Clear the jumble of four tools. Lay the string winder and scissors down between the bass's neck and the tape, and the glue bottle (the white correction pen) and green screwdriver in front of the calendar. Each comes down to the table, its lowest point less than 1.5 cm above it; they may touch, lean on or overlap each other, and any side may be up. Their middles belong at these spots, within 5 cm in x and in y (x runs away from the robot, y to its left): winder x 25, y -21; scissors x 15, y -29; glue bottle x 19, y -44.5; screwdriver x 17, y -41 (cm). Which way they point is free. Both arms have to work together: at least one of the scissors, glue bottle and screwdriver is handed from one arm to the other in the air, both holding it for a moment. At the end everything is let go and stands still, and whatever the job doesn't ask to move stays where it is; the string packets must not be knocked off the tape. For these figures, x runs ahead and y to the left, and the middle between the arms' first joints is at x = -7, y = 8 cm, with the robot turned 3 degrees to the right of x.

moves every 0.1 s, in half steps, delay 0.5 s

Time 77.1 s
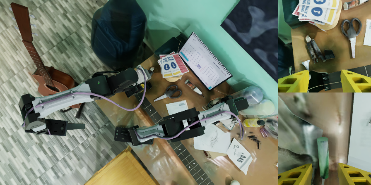C580 R592763263512599490441499419032 L499723300555578529546500411040

R500508500 L490460501504500492500
R500506500 L490458501505500490500
R500506500 L492456502505500490500
R500506500 L492456502505500490500
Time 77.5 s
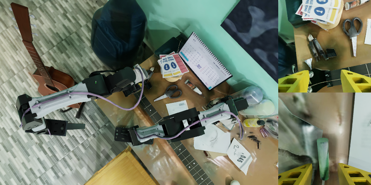C580 R592764263512599490441499419032 L497721301555578530546501411040

R500506500 L495452504505500490500
R500506500 L495452504505500490500
R500506500 L495452504505500490500
R500506500 L495452504505500490500
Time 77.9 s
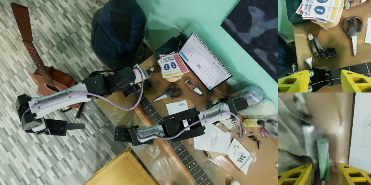C580 R592764263513599490441499419032 L497722300555578529546501411040

R500504500 L495452504505500490500
R500504500 L495454504505500490500
R500504500 L498462501503500491500
R500504500 L500478500503500495500
R500504500 L503492501
R500504500 L504496501
L504496501
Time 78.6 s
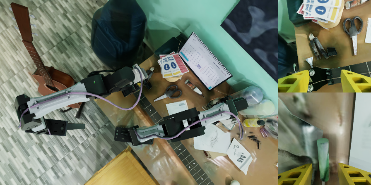C580 R592764263513599490441499419032 L496720301556577530546501411040

R498504501 L504496501
L504496501
L504496501
L504496501
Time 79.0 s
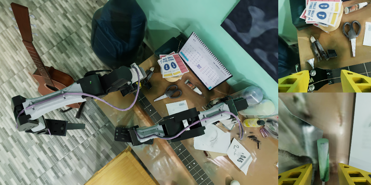C580 R593764263513599490441500419032 L496717301558576531546501411040

L504498501
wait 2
L502504499
L502504499
R498504501500500500494 L502504499
R498504501500500500494 L502504499
R498504501500500500488 L502504499
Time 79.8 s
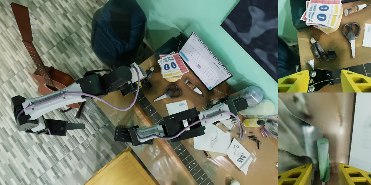C580 R593764263513599490441500419032 L496716301558575531546501411040

R497504497498500501488 L500504500
R494504494497500503488 L500506500
R489504493495502504490 L499506498
R489504491496502506492 L500506500
R487504492496502506493 L500506500
R487502492496502506495 L499506498
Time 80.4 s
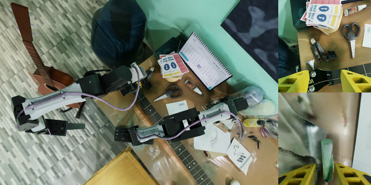C580 R593764264514599492442502419020 L496715301558575531546501411040

R487504492496502506495 L499506498
R483458493493502511504 L500506500
R478412497492502515500 L499506498
R476370504491502518500 L499506498
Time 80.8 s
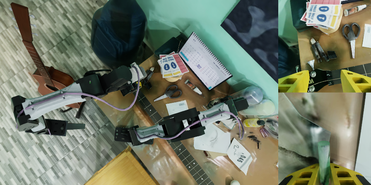C580 R594764265515599493442503419011 L496715301558575531546501411040

R472344511493502517500 L499506498
R465386507492502515500 L499506498
R454440502491502518500 L499506498
R453482498491502518500 L499506498
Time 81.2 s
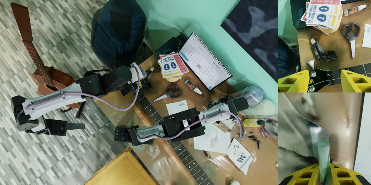C580 R594763264513599492442501419011 L496715301558575531546501411040

R468486498495504512500 L500506500
R482482502497504505500 L499506498
R487480504 L500506500
R489480506 L500506500
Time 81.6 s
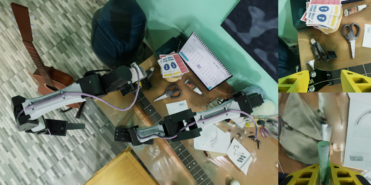C580 R595744265512599491442499418011 L496715301558575531546501411040

R491480505 L500506500
R491480505 L499506498
R491480505 L499506498
R491480505 L500506500
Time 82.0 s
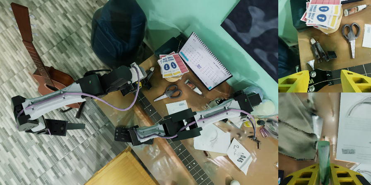C580 R592745265505599489443494418011 L496715301558575531546501411040

R491480505 L500506500
R491480505 L500506500
R491480505 L500506500
R491480505 L500506500
R468482523499506498500 L500506500
R446486541500510494500 L500506500
R433488551501510491500 L500506500
R432478556504512486500 L500506500
R444472554506516479500 L500506500
R449476550506518479500 L500506500
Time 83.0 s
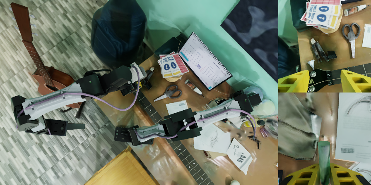C580 R591745265504599488442493419011 L496715301558575531546501411040

R447488551504518480500 L500506500
R448498553505518482500 L500506500
R451500550505518482500 L500506500
R466518545505516484500 L500504500
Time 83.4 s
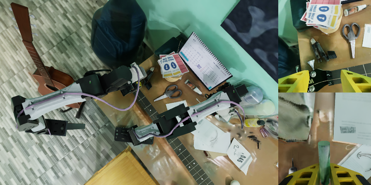C580 R579747272502599487440491420011 L496715301558575531546501411040

R479532538506514485500 L500504500
R490542533506512485500
R499526523505508488500
R507526521505506488500
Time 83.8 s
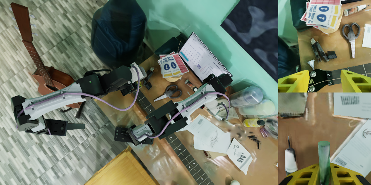C580 R568749281506599486436493423011 L496715301558575531546501411040

R509530516503504491500
R506536511501502496500
R503534510
R506526511
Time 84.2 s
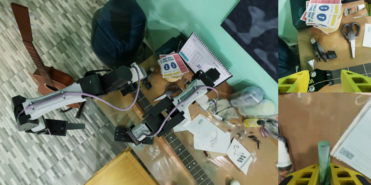C580 R562755286508599487433496426011 L496716301558575531546501411040

R503520510
R501518508
R500518506
R500518506
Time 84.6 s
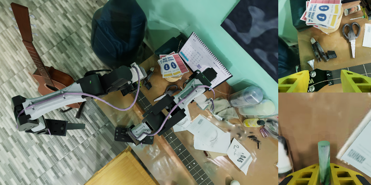C580 R563760288510599488431498427011 L496716301558575531546501411040

R500516506
R499510504
R497508503
R497508503
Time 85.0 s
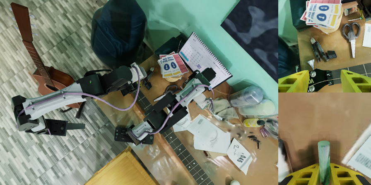C580 R563764289511599488431499427011 L496716301558575531546501411040

R496508501
R496508501
R496508501
R496508501
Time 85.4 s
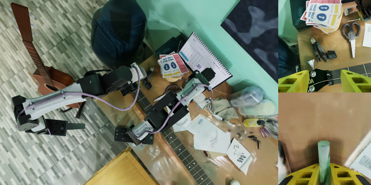C580 R563765289511599488431499427011 L496716301558575531546501411040

R496508501
R496508501
R496508501
R496508501
R496508501
R496508501
R496508501500500500514
R496508501500500500514
R497506503502500499510
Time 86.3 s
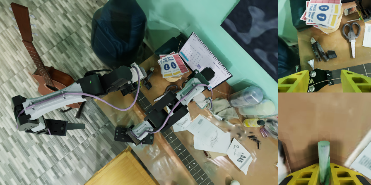C580 R563765289512598487431499427011 L496716301558575531546501411040

R500506506
R500506506
R500506506
R498470507501500504500
R494432506498500507500
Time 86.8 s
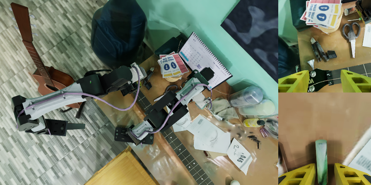C580 R563765289512598486431498427023 L496716301558575531546501411040

R490398509495500510500
R484374507494500513500
R470370497489502518500
R458370486486502521500
R458410480486502521500
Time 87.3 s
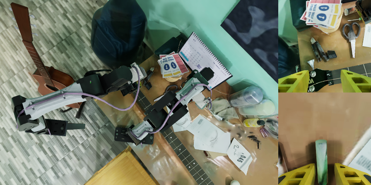C580 R563764289512598486431498428024 L496716301558575531546501411040

R461450477487502519500
R465484476489500518500
R474490485494500513500
R483486493498500507500
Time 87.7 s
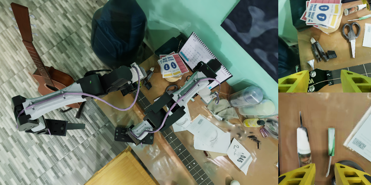C580 R565748293511598485431497427024 L496716301558575531546501411040

R488484495
R488484495
R488484495
R488484495
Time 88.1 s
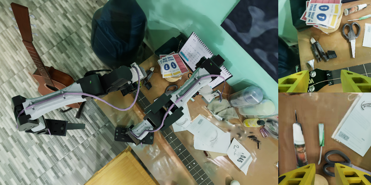C580 R562741292505598480431489428024 L496716301558575531546501411040

R488484495
R490484495
R488484495
R488484495
R488484495
R488484495
R490484495
R491486497
R496486499
R499486503
R499486503
